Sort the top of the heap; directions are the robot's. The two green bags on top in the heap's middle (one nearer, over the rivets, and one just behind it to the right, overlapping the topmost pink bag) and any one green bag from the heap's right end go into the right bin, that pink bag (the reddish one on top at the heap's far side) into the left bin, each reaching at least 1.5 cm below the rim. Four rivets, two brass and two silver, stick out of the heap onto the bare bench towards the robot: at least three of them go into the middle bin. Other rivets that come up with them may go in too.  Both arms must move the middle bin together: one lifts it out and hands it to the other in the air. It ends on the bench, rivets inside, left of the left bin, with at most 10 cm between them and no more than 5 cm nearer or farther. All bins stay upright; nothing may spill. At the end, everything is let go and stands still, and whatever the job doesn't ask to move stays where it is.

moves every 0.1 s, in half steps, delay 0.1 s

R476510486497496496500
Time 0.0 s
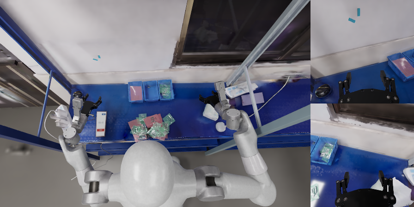C569 R574742356477560576595498530071e618724234 L410740353520528594598502479071e416764226

R451518469494492490500
R439522461492488489500e515460505
R440518463492488489500e521444508
R444526461491488487500
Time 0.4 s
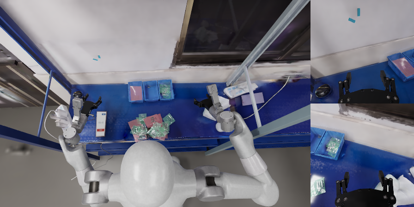C569 R563746348476566571593493537071e620718236 L410740353520528594598502479071e416764226

R443524462493488487500
R446516469489488490500e518420531
R454512472486486493500e520372541
R464508478487484491500
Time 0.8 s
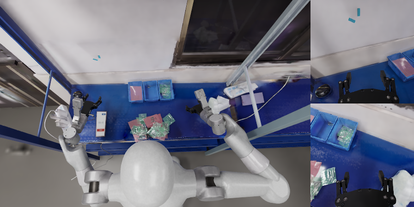C569 R553750342474572564589493544071e622703241 L410740353520528594598502479071e416764226

R464514473485484490500
R464522469482486482488e466348563
R449530459479486483488
R446534457479484485491
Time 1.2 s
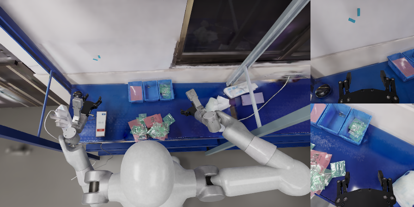C569 R542753335473582551584494555061e617673254 L410740353520528594598502479071e416764226

R446532457481486484500
R444528461487488482500e457468577
R444528461488488483500e463496578
R440532454488490485500
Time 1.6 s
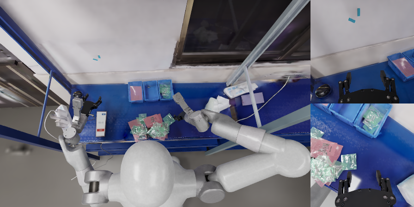C569 R532757329478588542579491560060e610667267 L410740353520528594598502479071e416764226

R440532454488490483500
R437534452489488486500e490640591
R440538450492488494500e496698570
R462530461494492499500e499648538
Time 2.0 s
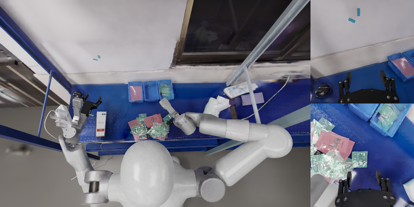C569 R522760324486591540574483565060e608681280 L410740353520528594598502479071e416764226

R479524470493498501500e499592515
R492520480492500503500
R498506495
hold
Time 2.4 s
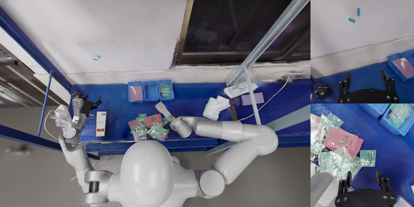C569 R519763320484592536573486567060e608695284 L410740353520528594598502479071e416764226

hold
hold
R502500501e500498500
R509500504501502498500e501496498
R521500508503504495500e504490496
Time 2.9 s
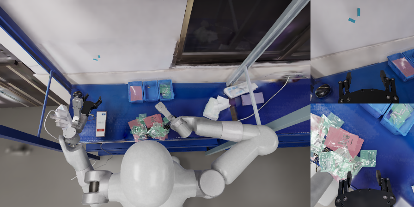C569 R520763320485592536573486567060e608694283 L410740353520528594598502479071e416764226

R531500513503506495500e507484490
R539498515504510493500e511478483
R550494521504512493500e513474479
R558492522504514491500e515472474
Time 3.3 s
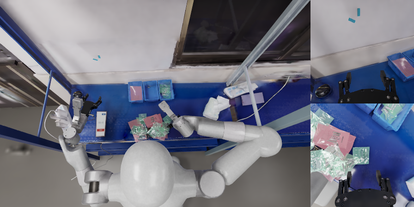C569 R527763322491592538576481562060e610691280 L410740353520528594598502479071e416764226

R568490525504516491500e519472467
R573490523506518492500e521470463
R580486524506522492500e522472455
R581484521505524494500e522474453
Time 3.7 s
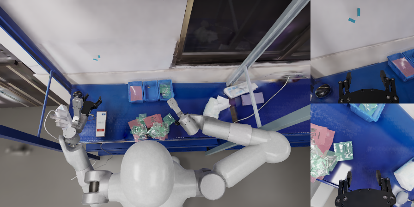C569 R542762326502591541581475552060e614686273 L410740353520528594598502479071e416764226

R583482517506526496500e522478446
R584482515507526499500e523484440
R581482512506528501500e522490437
R576484505504528504500e522498437
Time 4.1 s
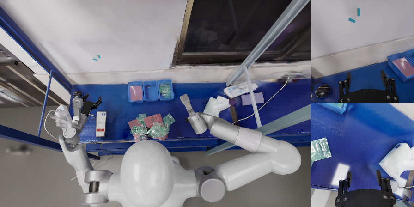C569 R559760328512590542589472536060e618683262 L410740353520528594598502479071e416764226

R569488501505528507500e521508437
R558490500505528512500e521518437
R544494497505528516500e516528441
R529500496504526520500e514538445
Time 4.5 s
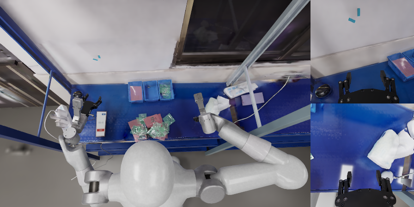C569 R571760327514590541596478518060e622686251 L410740353520528594598502479071e416764226

R510504498504522522500e511548452
R494510499503518526500e509556460
R474514498502514528500e505562469
R458522495498510530500e501566480
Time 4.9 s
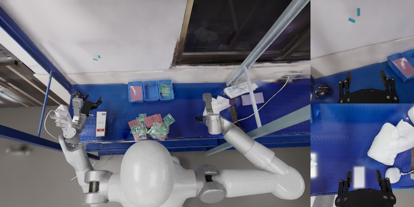C569 R570761327503591542600494505060e624693244 L410740353520528594598502479071e416764226

R438522494498504530500e497580492
R421504510503500530500e491602504
R403516498498492530500e486628520
R371522489494486535500e476658535
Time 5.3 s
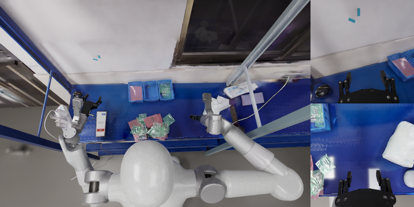C569 R560762328489589543599511504060e623695246 L410740353520528594598502479071e416764226

R338516488494480539500e468682551
R316508484495472538500e457700568
R325500475495468529500e449714571
R352488473497466519500e442718563
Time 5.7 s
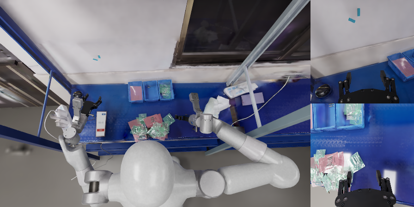C569 R527762326461584537592534521060e620695260 L410740353520528594598502479071e416764226

R369478475503466513500e437716558
R377476469505466507500e432714560
R383480461506464501500e428706562
R395484456506464496500e427694562
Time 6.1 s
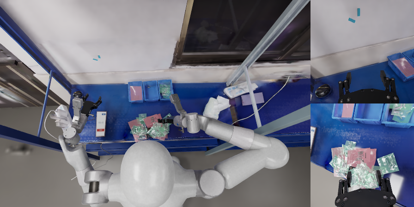C569 R506758321451582530584536540060e614695274 L410740353520528594598502479071e416764226

R410490452508464493500e429678556
R424496451509466491500e434658552
R439504452508468484500e433636554
R454516457507472472500e424610567
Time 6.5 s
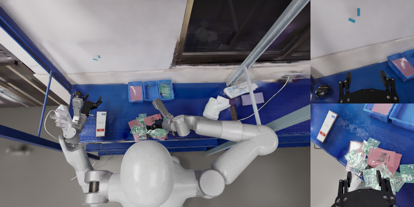C569 R492756312444579524571532562060e608695284 L410740353520528594598502479071e416764226

R459522466508478462500e408584586
R464526473510482454500e391556602
R468532475514480445500e375530614
R473534478513490439500e361502625
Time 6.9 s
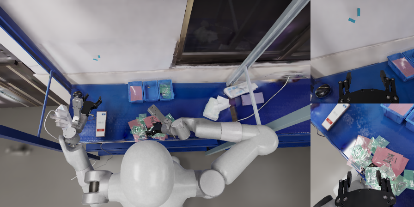C569 R492760307444580520559522577060e608695284 L410740353520528594598502479071e416764226

R479536487518492433500e347478631
R481532493516500432500e335454637
R487532500521502428500e324432640
R497538505526500421500e315414642
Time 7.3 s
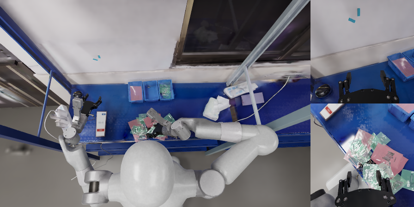C569 R496763308449584521554512583060e608695284 L410740353520528594598502479071e416764226

R487526503521508428500e307398643
R484520505522512430500e300386644
R491522509524510425500e296376644
R495524511527510424500e294370643
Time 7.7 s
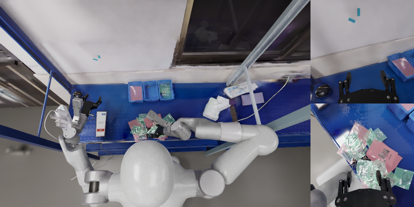C569 R499765308454586523551505586060e608695284 L410740353520528594598502479071e416764226

R485518508522514430500e292368642
R479516505521516432500e292368642
R479516505521516432500e292368642
R479516505520516434500e292368642
R479516505520516434500e292368642
R479516505520516434500e292368642
R479516505520516434500e292368642
R479516505520516434500e292368642
R479516505520516434500e292368642
R479516505520516434500e292368642
R479516505520516434500e292368642
R479516505520516434500e292368642
R479516505520516434500e292368642
R479516505520516434500e292368642
R479516505520516434500e292368642
R507500508501502498500e504496497
R528496530506506496500e512488486
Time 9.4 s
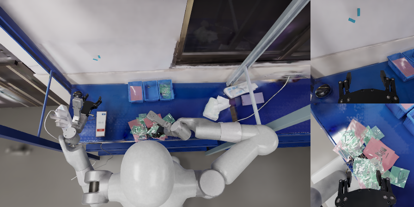C569 R500765309455586523551504586060e609694282 L410740353520528594598502479071e416764226

R559490561513514493500e523476467
R591480591518522491500e536466446
R618468608521528488500e542464429
R641454616523532489500e546468413
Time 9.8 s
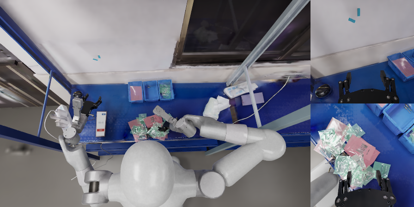C569 R516763323465586537561491579060e614690274 L410740353520528594598502479071e416764226

R658440613526536493500e545480397
R667430604526540497500e544498386
R667428586525542504500e536520384
R658432568522540509500e528544386
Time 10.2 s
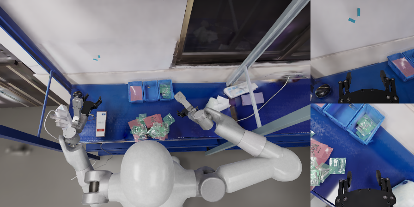C569 R552751344481578559580477556060e621691252 L410740353520528594598502479071e416764226

R641438553521538517500e518566397
R618456537516534521500e506580413
R592480522512528524500e497594431
R560468528517520529500e488612449
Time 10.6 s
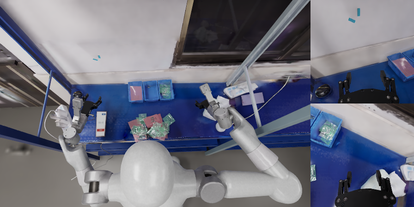C569 R571746349486572568590481539060e623702238 L410740353520528594598502479071e416764226

R535468533518516531500e480614468
R508478529515510528500e477596488
R495484524512504521500e478574500
R488490519507502517500e481556506
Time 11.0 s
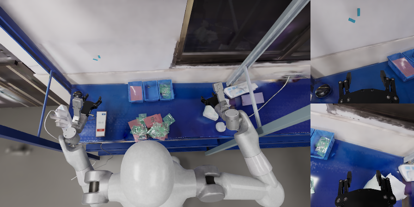C569 R575743354480563575595494531060e620718233 L410740353520528594598502479071e416764226

R491492513504500511500e487534507
R495494506502500505500e494514504
R499496502
hold
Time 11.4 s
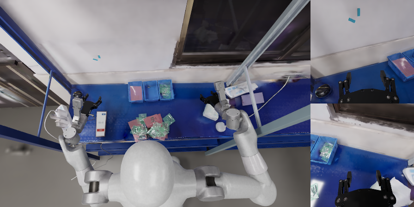C569 R574742356477561576595497530060e618724235 L410740353520528594598502479071e416764226

hold
hold
R470506501497496496500
R442516500495492493500
R431512499496490489500
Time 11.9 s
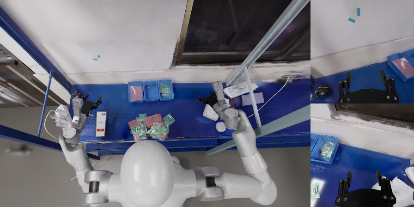C569 R569745355477563574595497533060e619721238 L410740353520528594598502479071e416764226

R432510502496490489500e522418549
R429508503495488488500e511450559
R446504504496490485500
R428496509500490491500
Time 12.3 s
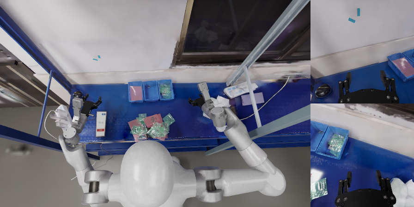C569 R556750354478569569592491539060e620716248 L410740353520528594598502479071e416764226

R419502506497490492500
R416506503496488496500e467534571
R420506500496488494500e471512566
R432508497496488489500
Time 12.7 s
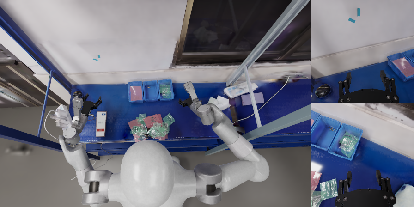C569 R540753354478574564587486546060e612727263 L410740353520528594598502479071e416764226

R427508494494486490500
R428512488494488490500
R427514481494488490500e471486562
R431516477492488489500e477472560
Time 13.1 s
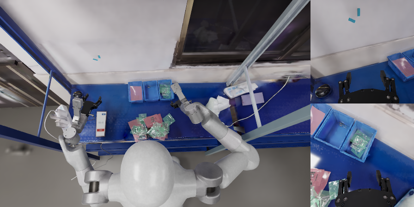C569 R527757350478579557583484554060e606728273 L410740353520528594598502479071e416764226

R445508477495490488500
R440510468496488491500
R442514460496490491500
R448514452496490491500e482466540
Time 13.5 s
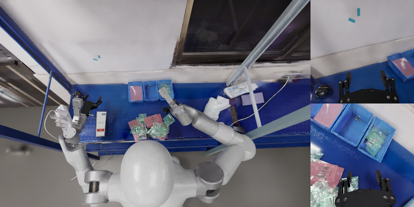C569 R515761342481584551577480561060e601723283 L410740353520528594598502479071e416764226

R454512445496488491500e492440543
R465508449496490491500
R471506447498492490500
R467508441496490489500e478422545
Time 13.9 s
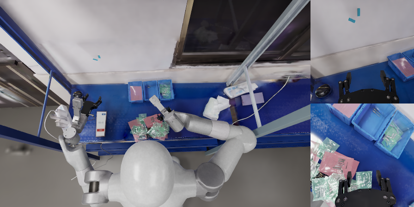C569 R509764332483587547573479566060e597714290 L410740353520528594598502479071e416764226

R470506444496490489500
R469506446498490490500
R468510444497490492500
R471510447497490492500
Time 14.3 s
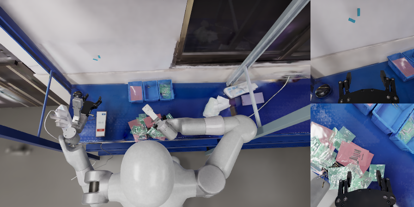C569 R502767319486590542567477571060e591702298 L410740353520528594598502479071e416764226

R480506468498494495500e463448524
R484504474500494496500e468458520
R488506476
R485508472499496497500
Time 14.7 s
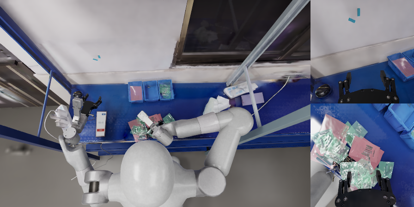C569 R499769313487590541564476573060e584694303 L410740353520528594598502479071e416764226

R488510476e469466513
R490508479497498496500e470454512
R495500488
R494502490
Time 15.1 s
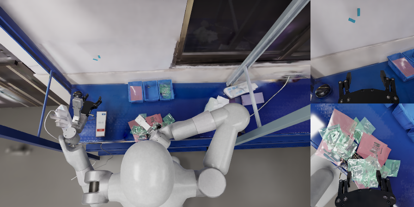C569 R497770309488591539562476575060e578689305 L410740353520528594598502479071e416764226

R495506488e476462504
R494506486498498499500e471450504
R496500494
R496500498
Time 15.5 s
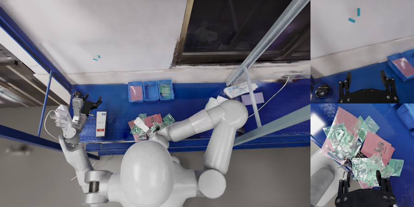C569 R496771306488591539562476575060e574684306 L410740353520528594598502479071e416764226

R499500497e491486500
Re494486499
hold
hold
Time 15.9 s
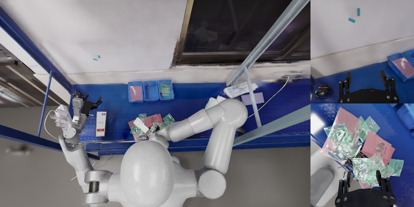C569 R496771306488591539561476575060e573683306 L410740353520528594598502479071e416764226

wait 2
R501526503
R501550507
R505548503e483506507
R504532500e483492503
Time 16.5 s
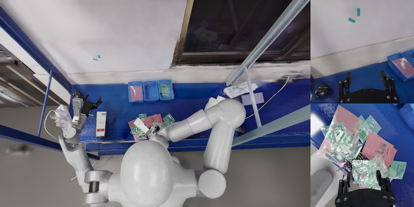C569 R496779306488592538562477575060e572684307 L410740353520528594598502479071e416764226

R502510505501498498475
R500502504501500498475
R500500504501500498483
R501500503500500500491
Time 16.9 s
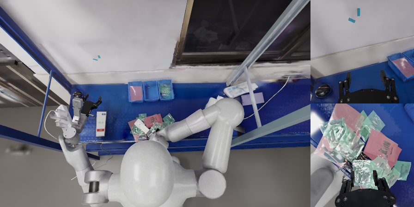C569 R496780307489592538561476576044e570684307 L410740353520528594598502479071e416764226

R501500503500500500491
R501500503500500500491
R501476503
R501452503
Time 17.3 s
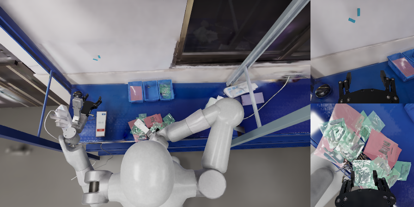C569 R496777307489592537561477576043e572681306 L410740353520528594598502479071e416764226

R501440512502496501490
R502442519500492500490
R506448532496484498490e539452472
R507452544494478499490e547462468
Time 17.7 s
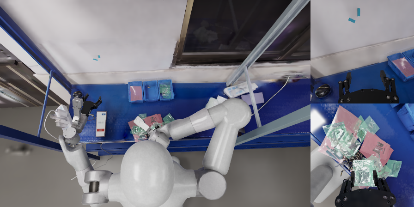C569 R497768308487593534554478581043e576676303 L410740353520528594598502479071e416764226

R509468536498488499490
R504486518
hold
hold
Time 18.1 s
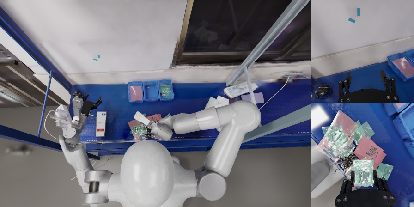C569 R498765314485594532548479585043e582673300 L410740353520528594598502479071e416764226

hold
R506500528497494501490
R514500556496488500490
R520502568496490498490
R519504565495490497490
R520504566494488499490
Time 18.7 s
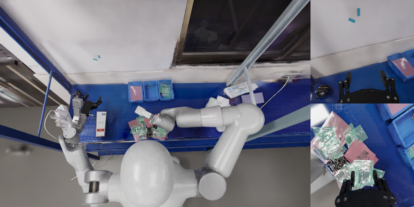C569 R500764325484594529540480589043e585676299 L410740353520528594598502479071e416764226

R520504564494490499490
R520506562494490499490e505504498
R519506565494488499490e496488500
R520500566495488497490
